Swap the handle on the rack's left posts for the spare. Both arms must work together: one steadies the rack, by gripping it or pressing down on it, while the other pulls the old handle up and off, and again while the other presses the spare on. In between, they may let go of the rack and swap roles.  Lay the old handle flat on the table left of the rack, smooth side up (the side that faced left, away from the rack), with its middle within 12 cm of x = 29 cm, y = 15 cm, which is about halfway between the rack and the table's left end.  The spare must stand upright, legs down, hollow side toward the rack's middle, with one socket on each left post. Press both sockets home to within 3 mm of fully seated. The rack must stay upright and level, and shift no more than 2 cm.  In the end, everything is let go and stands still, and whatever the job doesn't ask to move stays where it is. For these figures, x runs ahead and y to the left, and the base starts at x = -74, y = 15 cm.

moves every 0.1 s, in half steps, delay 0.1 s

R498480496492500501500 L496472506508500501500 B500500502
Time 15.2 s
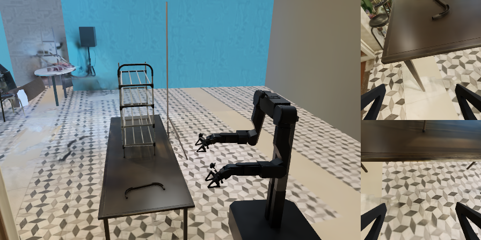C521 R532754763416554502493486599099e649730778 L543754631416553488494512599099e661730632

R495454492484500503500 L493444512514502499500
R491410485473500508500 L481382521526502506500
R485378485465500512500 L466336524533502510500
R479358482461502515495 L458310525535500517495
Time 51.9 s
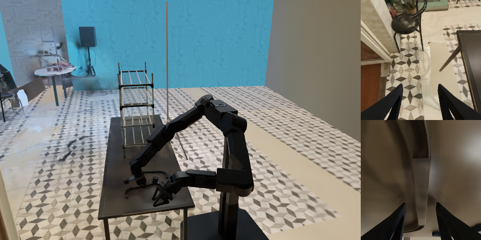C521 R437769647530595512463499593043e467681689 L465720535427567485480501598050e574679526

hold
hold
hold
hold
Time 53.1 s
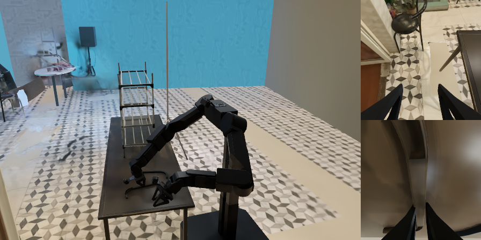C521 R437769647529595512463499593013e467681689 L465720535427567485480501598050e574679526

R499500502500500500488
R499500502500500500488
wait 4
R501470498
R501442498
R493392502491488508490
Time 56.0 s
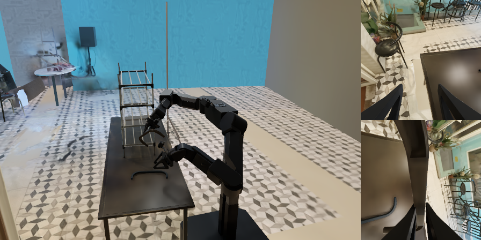C521 R440678660445565449424435499013e476633761 L464686571414551498496497600050e563683529

R504364530500472550490 L495390624503520524500
R502354534500474550490 L498394627503522524500
R504346535500474548490e557484548 L500394625503522524500
R501340538499476546490e551490540 L502398626502522521500
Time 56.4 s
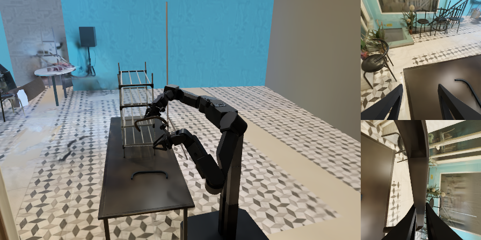C521 R443649665441545433457412479013e488625772 L462665597408538511510494599050e540684538

R495336538494478542490 L501396623501522523500
R484332545489484538490 L501400623502522521500
R485332550486484533490 L502400620503520520500
R487336550486482527490 L500400619503520520500
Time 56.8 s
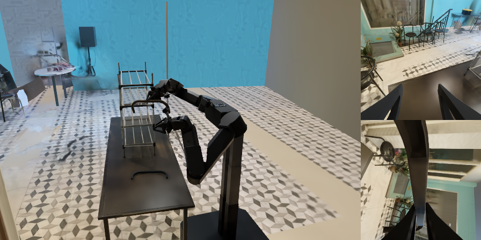C521 R446620669448529419487404474013e496622778 L462646619406525523523494597050e518677550

R487332550483484522490 L496402613502516521500
R487330550478482517490e493492494 L492408610501514517500e416408579
R491330545475478514490e482488484 L492408612502516515500e427398578
R494332536472474509490 L492404612499516518500
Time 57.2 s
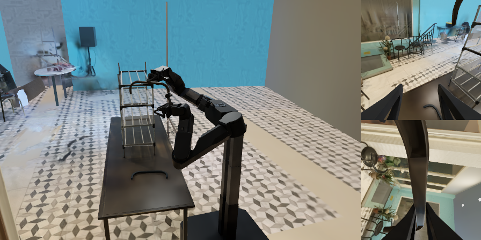C521 R448590678461514409505402482013e499619779 L462626641407512535534496594050e500664566

R493340538474474505490 L491410614501514517500
R491360537476482503490 L491434593501510511500e465428571
R488390534481488501490 L494446571500508506500e478428548
R487442521487496500490 L494472534
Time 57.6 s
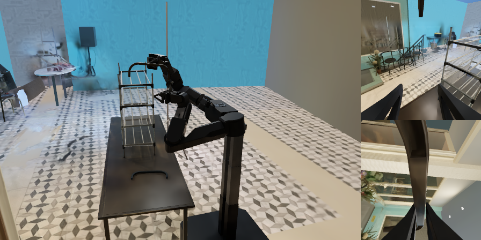C521 R449564683480501402510401497013e495613774 L462610661410501544544499590050e490649580

R488470511492502500490 L494492515
R494490507 L498500508
R494490507 L498502506
R494490505 L498502506
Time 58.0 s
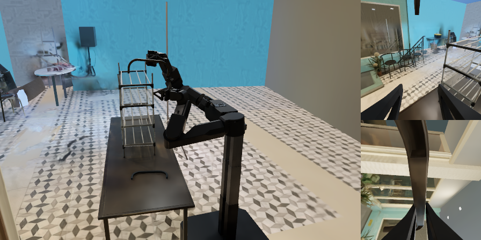C521 R448560684481499402510401500013e494611773 L461607663410500544544500590050e490644582

R494490505 L499502504
R497494503
hold
hold
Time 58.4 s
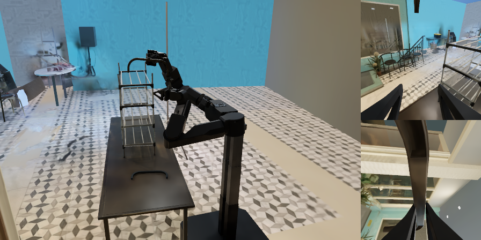C521 R448559685481497402510400501013e494611773 L461608663410501544544500590050e489644582

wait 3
B500496498
B499491496
B498486495
B498482495
B497480494
B497479493
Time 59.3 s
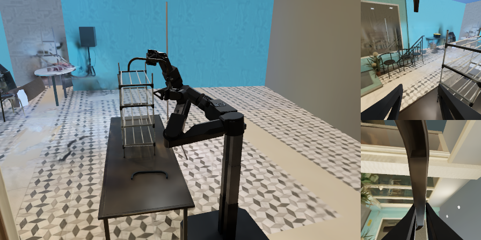C521 R448559688481497402510401501013e494611775 L460608667410501544544499590050e489644585

B497479493
B497479493
B497479493
B497480493
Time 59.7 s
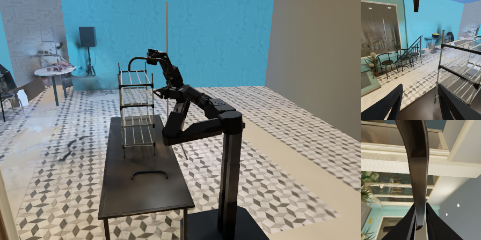C521 R448559695480497402510401501013e495611782 L460608673411501546546499589050e487644592

B497480493
B497480493
B497480494
B497479494
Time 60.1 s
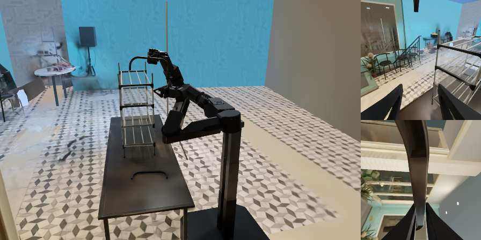C521 R448559702478497402510401501013e497611788 L460608680412501547547499588050e486644598

B497479493
B497479493
B497479493
B497480493
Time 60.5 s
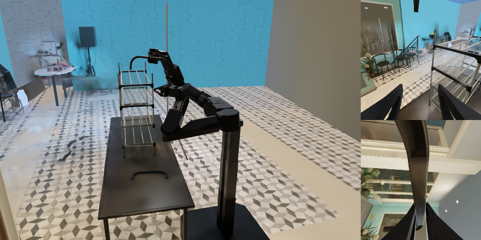C521 R448559709477497403510401501013e498611794 L459608687412501548548499588050e484644605

B497480493
B497480493
B497480493
B497480494
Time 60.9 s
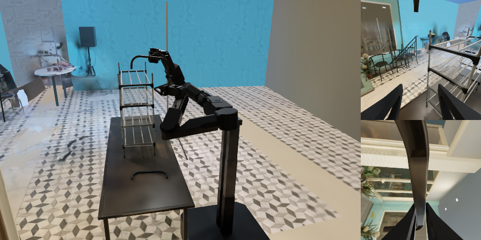C521 R448559716476497403510401500013e499611801 L459608694413501549549499587050e483644611

B497480494
B497480493
B496479493
B496479493
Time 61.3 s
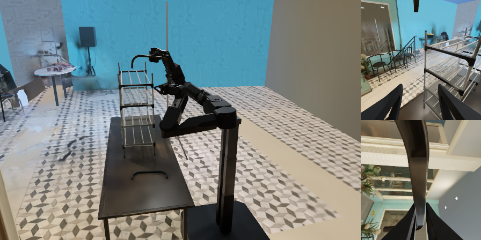C521 R448559723474497403510401500013e500611807 L459608700414501550550499586050e482644617

B496479493
B496479494
B496480494
B495480493
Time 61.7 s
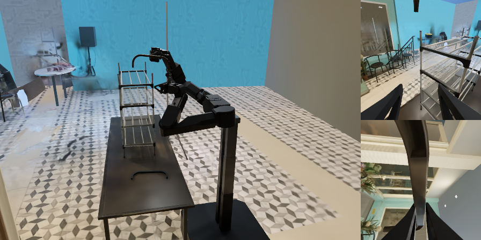C521 R448559729473497404510401500013e501611812 L459608706414501551551499586050e480644623

B495480493
B495480493
B495480493
B495480493
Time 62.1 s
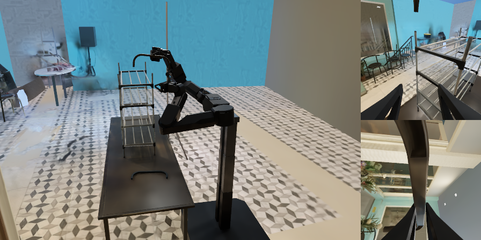C521 R448559737472497404510401500013e503611819 L459608714415501553553499585050e479644630

B495480493
B495480493
B495480494
B495480494
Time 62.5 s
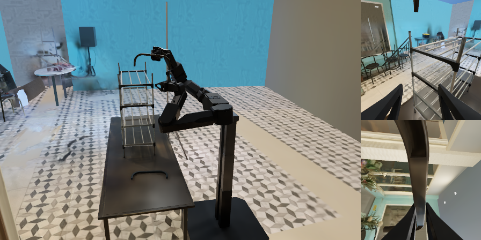C521 R449559743470497405510401500013e504611825 L459608721416501554554499584050e478644637

B495480493
B495480493
B495480493
B495480493
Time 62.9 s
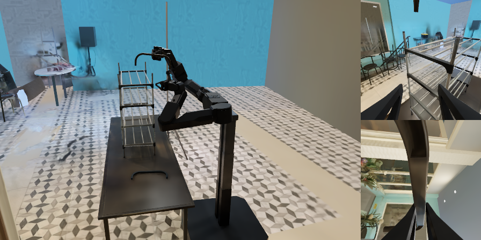C521 R449559750469497405510401500013e506611831 L459608727416501555555499584050e477644643

B495480494
B495479493
B495479493
B495479493
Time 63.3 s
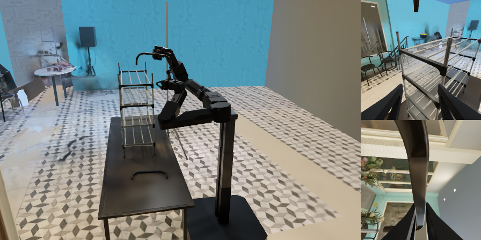C521 R450559757468497405510401500013e508611837 L459608734417501556556499583050e477644650

B495480493
B495480493
B495480494
B495480494
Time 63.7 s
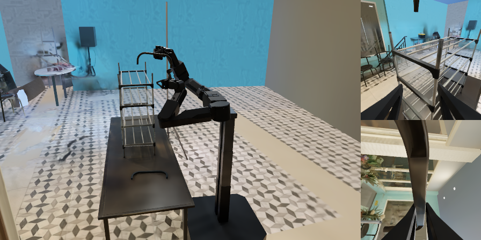C521 R451559763467497406510401499013e509611843 L460608740418501557557499582050e476644656

B495480493
B496480493
B496480493
B496480493
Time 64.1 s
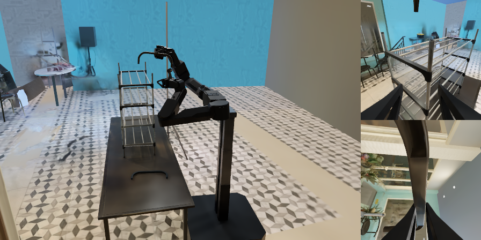C521 R451559771465497406510401499013e511611850 L460608748419501558558499581050e475644663

B496484495
B497489497
B498494499
hold
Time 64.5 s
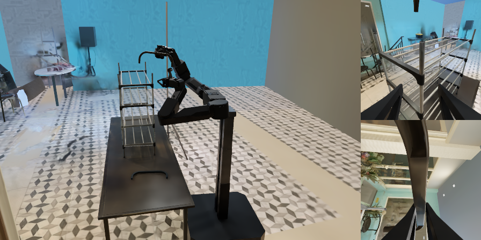C521 R452559776465497407510401499013e513611854 L461608753419501559559499581050e475644668

hold
hold
R481502490500496498490 L489502509
R460502481500494496490 L478502518
R422506461501488492490 L458506532500502500493
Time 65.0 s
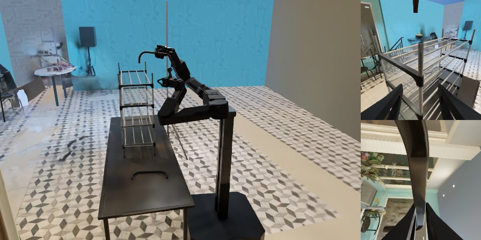C521 R451558777465497406511401499013e511610853 L460607754420500559559500580050e475645669

R397518444503482490490 L445510540500502498493e498516518
R380524443502484484490 L438516533503498494492e498512518
R381520451500486484490 L444510530
R384514457497488488490 L459512528498498496494
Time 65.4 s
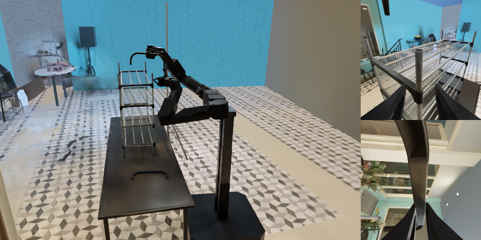C521 R434559767478500402507400499013e500604842 L451607761421498561561500579040e474646672

R384514457499488488490 L467512523
R405534468499492488490 L472508517500500498495
R430542478499500490490 L474508515
R468544499501500494490 L479510510e500492502
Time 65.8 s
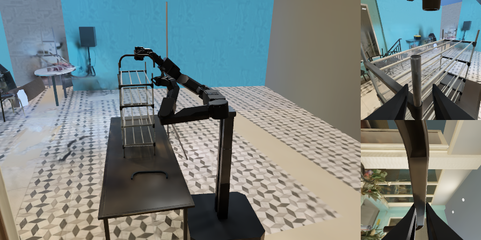C521 R417562758488500401502400500013e489598825 L445608766421499561561501579033e474647675

R479536508 L483508506e500486498
R496522504 L490504501
R502512504e497516510 L494494497
R504506498 L496496496
